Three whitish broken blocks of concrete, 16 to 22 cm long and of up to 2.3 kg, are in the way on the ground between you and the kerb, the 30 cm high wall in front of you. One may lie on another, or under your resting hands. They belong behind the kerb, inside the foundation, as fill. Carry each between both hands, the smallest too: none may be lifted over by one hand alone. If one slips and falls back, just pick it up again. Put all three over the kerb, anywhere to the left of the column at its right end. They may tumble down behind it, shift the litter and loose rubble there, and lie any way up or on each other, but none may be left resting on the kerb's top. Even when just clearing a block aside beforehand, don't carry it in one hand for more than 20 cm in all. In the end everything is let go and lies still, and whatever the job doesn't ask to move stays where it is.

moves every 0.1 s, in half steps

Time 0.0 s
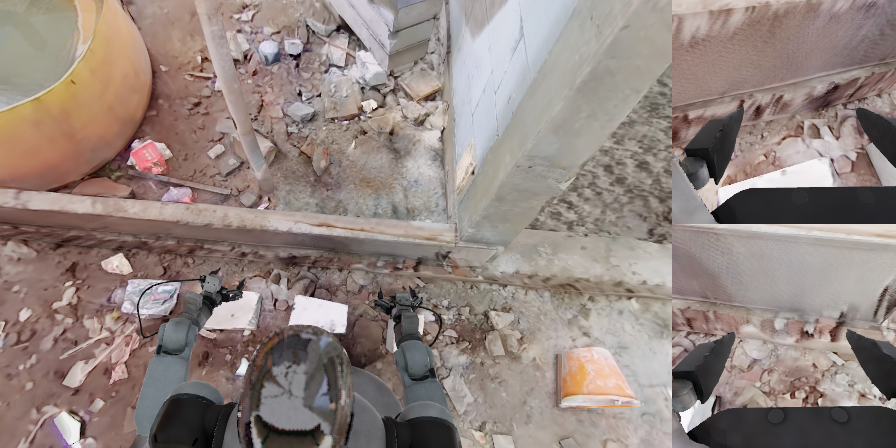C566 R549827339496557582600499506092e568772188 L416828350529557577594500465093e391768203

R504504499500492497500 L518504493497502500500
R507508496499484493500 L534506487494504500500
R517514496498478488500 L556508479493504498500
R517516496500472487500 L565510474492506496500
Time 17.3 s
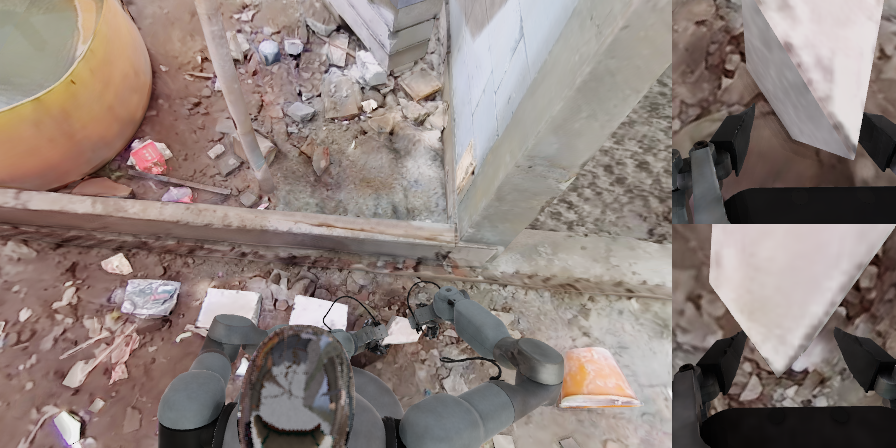C566 R578882315489599496468500595074e613741262 L548884309557578525539501408074e427777286

R483496496498490501494 L515496477497502500494
R483498499500496500487 L521492482497502497487
R481500495501498502487 L527490488499502496487
R479500497500498503487 L528486490499502496487e508508488
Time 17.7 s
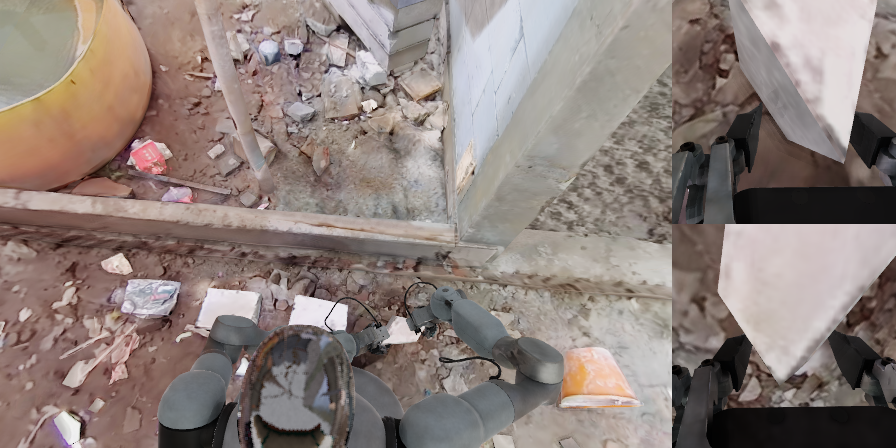C566 R576882314490599496466501594061e613741262 L549884307557578525538501407061e428777285

R476502499501498504487 L527482495499502496487e505508488
R473500505501498504487 L527478498499500493487
R471500506502498506487 L530476501502500493487
R471492506502498506494 L529468504502500493487
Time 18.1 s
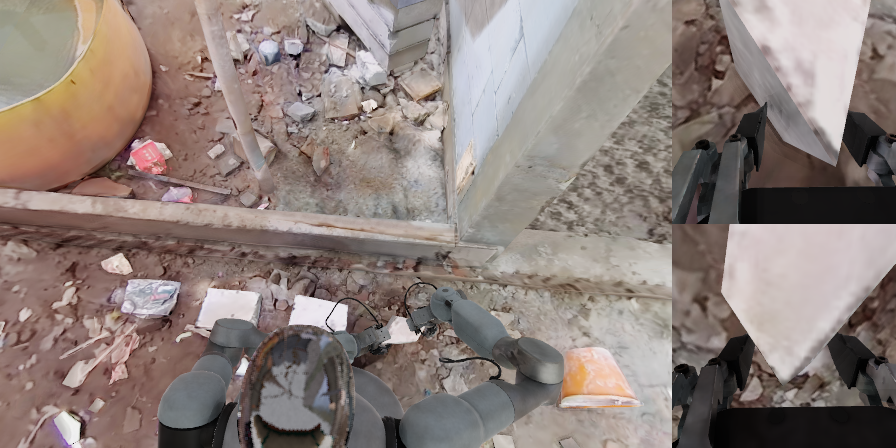C566 R576882314490599496465501594058e613741262 L549884307557579524538501407054e428778284

R472484508502498506494 L528460505502500493494
R472464508501498504494 L528440505502502493494
R477448507501498504504 L531422503501502492494
R478428521502500506504 L529404512502502493487
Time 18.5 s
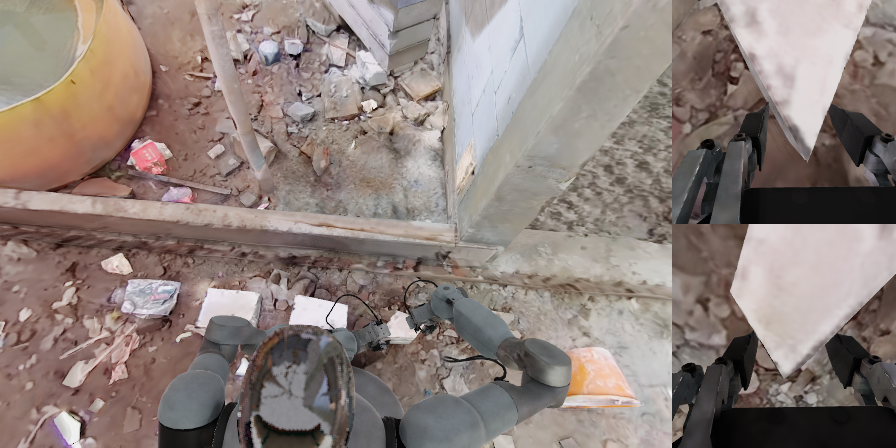C566 R575874315489599497465499594054e615737260 L548877309556579525538503408051e425776286

R480416532505502506504 L525392521505504493487
R481432534507500505500 L525408521505504493494
R484456524505500503500 L526434509502504493494
R485480507 L528458492499504493494
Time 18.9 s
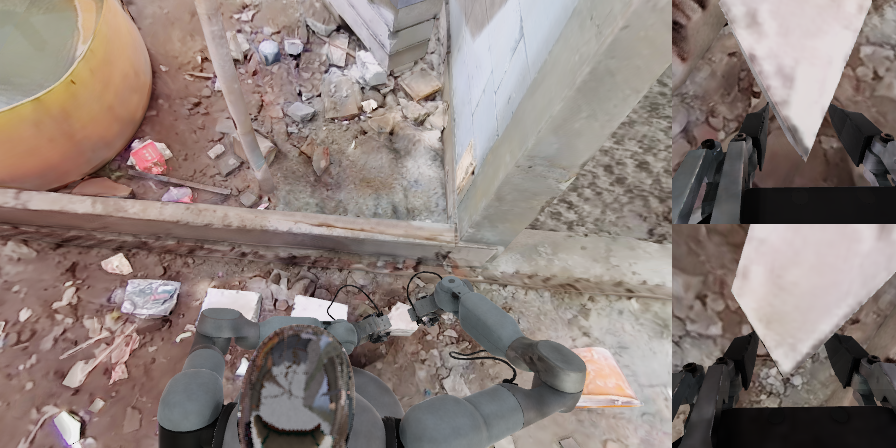C566 R574863320488599500466496594053e618732259 L547866315555579527538506407051e421773290

R485490504 L528468490499502493504
R487496503 L528474487499502493500
R487496503 L529476488499502493500
R487496503 L529476488499502493500
R487496503 L529476488499504493500
R487498500 L528476487499504493500
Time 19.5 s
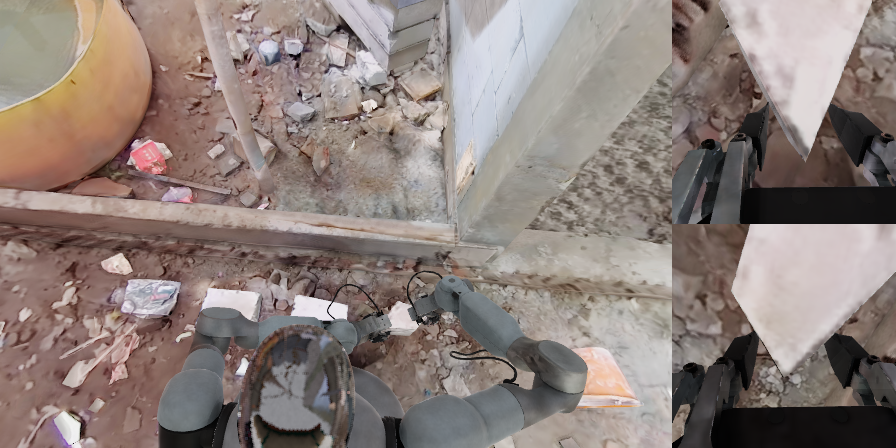C566 R574863320488599500466496594053e618732258 L547865315555579528538506408051e421773290

R486498502500498503504 L528478487499502493500
R486498502 L527478488499502493500
R486498502 L527478488499502493500
R486500502 L527478488499502493500
R486500502 L527478488499502493500
R486500502 L525480489499502493500
R486500502 L525480489499502493500
R486498502 L525478489499502493500
R486498502 L525478489499502493500
R486500502 L525480489499502493500
R486500502 L525480489499504493500
